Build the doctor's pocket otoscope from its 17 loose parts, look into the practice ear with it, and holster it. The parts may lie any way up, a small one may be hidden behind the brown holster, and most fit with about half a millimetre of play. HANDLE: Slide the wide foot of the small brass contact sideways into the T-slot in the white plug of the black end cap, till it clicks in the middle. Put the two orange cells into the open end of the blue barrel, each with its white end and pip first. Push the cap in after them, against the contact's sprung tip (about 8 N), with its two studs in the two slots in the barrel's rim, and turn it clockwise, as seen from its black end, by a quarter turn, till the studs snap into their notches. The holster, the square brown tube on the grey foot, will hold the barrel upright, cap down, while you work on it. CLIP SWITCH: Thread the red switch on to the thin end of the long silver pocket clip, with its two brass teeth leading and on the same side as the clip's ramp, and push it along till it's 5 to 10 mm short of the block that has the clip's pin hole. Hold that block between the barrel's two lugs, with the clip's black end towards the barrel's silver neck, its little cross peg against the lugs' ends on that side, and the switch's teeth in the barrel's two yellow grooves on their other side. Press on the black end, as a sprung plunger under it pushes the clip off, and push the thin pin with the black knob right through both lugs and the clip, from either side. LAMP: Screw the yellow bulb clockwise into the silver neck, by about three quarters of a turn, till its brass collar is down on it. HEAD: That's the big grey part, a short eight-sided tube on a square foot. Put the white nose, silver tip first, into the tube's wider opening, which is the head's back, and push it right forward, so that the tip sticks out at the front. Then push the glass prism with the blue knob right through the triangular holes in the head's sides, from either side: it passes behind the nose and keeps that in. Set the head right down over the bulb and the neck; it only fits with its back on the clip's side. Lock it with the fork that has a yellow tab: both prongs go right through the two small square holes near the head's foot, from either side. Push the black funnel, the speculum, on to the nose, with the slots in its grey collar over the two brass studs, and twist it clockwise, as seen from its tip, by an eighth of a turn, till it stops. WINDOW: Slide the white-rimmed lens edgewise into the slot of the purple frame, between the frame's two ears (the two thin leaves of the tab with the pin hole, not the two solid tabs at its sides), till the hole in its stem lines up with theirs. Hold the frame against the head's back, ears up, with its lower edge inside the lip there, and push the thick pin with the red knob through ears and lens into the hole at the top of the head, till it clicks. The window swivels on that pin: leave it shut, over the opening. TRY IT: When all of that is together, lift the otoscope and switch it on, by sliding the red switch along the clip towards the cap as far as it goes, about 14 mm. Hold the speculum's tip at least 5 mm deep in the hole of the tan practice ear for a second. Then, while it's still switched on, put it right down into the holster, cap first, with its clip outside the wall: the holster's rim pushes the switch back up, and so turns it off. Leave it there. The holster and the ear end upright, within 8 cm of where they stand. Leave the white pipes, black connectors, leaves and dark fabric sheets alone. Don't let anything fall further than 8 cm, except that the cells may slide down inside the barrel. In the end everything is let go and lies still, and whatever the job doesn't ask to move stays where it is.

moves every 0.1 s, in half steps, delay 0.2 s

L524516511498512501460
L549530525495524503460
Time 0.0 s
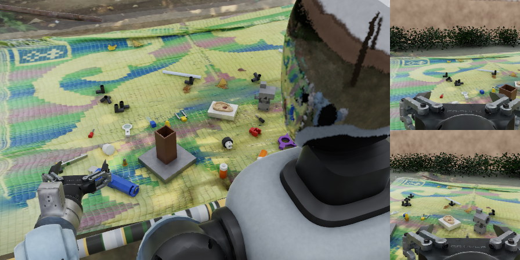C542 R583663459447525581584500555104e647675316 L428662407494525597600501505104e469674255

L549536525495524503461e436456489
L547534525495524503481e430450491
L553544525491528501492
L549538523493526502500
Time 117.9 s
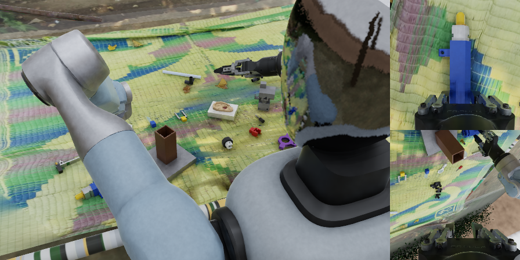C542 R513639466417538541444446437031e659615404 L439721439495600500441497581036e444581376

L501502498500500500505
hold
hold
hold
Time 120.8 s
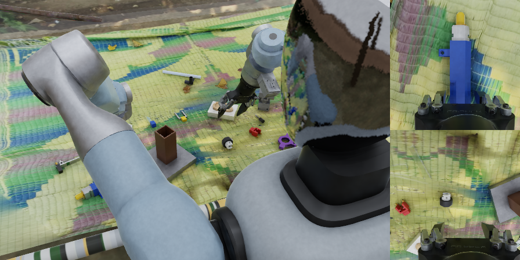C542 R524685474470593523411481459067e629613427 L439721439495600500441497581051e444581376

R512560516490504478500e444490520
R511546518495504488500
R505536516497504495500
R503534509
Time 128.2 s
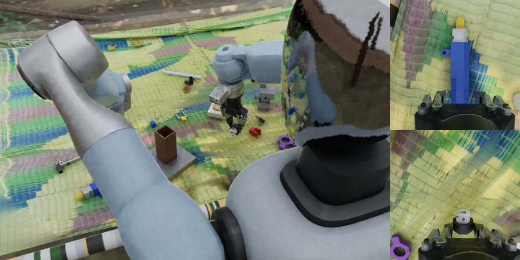C542 R533710487512598518422498563035e597609435 L439713440496600500441497581051e444576374

R510502507501536498490 L498488499
R510502507499536498490e471490499 L498488501
R510502509501538498490e467486498 L498488501
R514498517503538497490 L498490501
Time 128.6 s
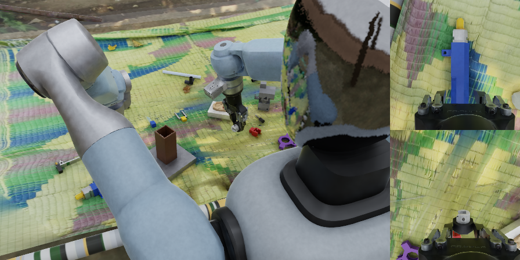C542 R535710489518597515442499581035e593610435 L439711440496600500441497581051e445575373

R512502514502536499490 L498488501
R508514507500526500490 L498490499
R504520501498516499490 L498494499
R502518499498512499490e478496497 L498496499
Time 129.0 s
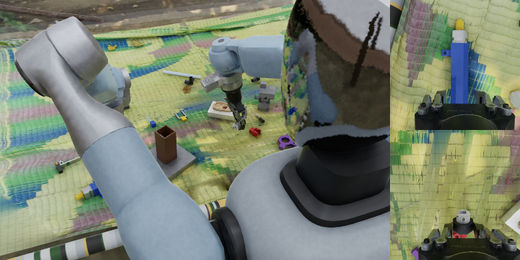C542 R536710491522597511464498593035e588609435 L439710440496600500441497581051e445574373

R501516498500510500490e478490497 L498496499
R508512509503510497490 L498496499
R505512506501510498490 L498496499
R502516501498508499490 L498496499
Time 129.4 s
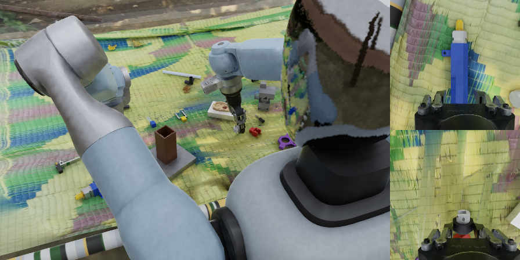C542 R537714491523597509472498596035e585610435 L439709440496600500441497581051e445573373

R503512497
R501504496e494494498
R499502496e496490499
hold
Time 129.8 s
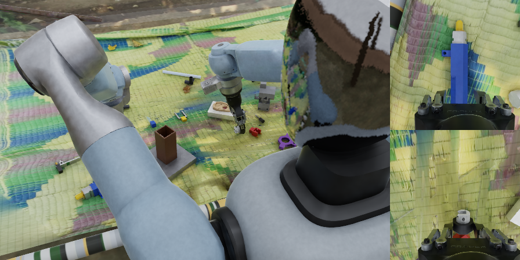C542 R537716492524597507476498597035e583611435 L439708440496600500441497581051e445573373

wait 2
R498504499
R498510499
R501516498
R501520496
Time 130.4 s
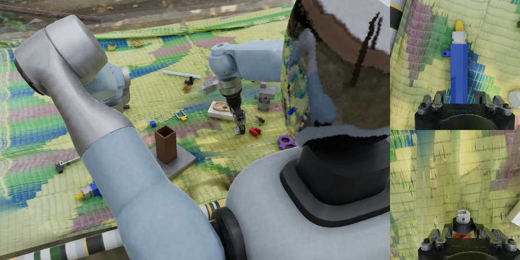C542 R537716492524597508476498597035e582610434 L439708440495600500441497581051e445573373

R499518498
R499516498e488496498
R499518498e490494499
R500500500
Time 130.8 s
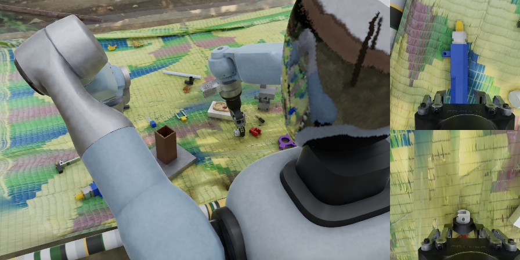C542 R537719492524597507476498597035e581612434 L439708440495600500441497581051e445573373

hold
hold
hold
hold
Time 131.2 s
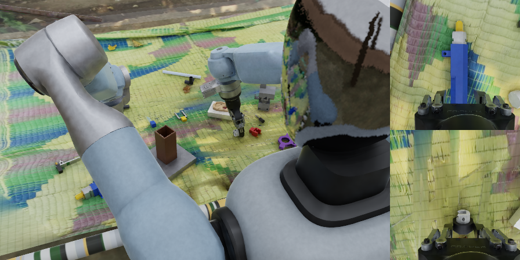C542 R537719492524597507476498597035e580610434 L439708440495600500441497581051e445573373

R500502500499500502516
R500502500499500502516
R500500500500500500514
R499500498500500500505
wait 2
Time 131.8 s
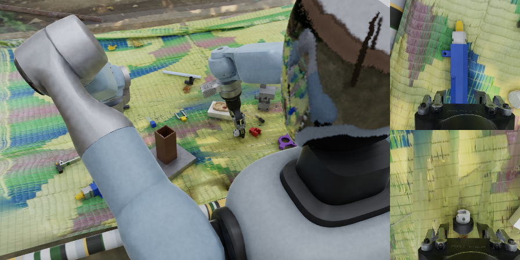C542 R537719492524597507476498597050e580610434 L439708440495600500441497581051e445573373

hold
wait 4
R498470501499500504517 L502496507502498501491
R496440501498500508517 L502492513502496501491
R495430503499500510512 L505490518502496501493
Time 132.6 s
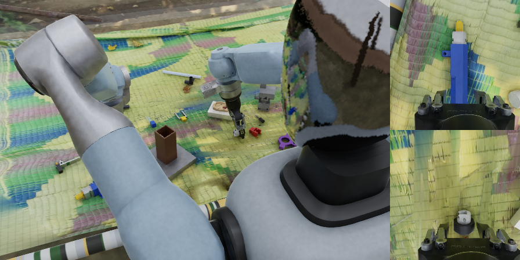C542 R537719492523597507476499597053e581609434 L439708440495600500441497581050e445573373

R501452498496500520500 L506486523502494501500
R510472495491500531500 L505486525502494499500
R518484501491500535500e589486498 L504486526502494499500
R516488503491500535500e580492493 L504488526502494501500
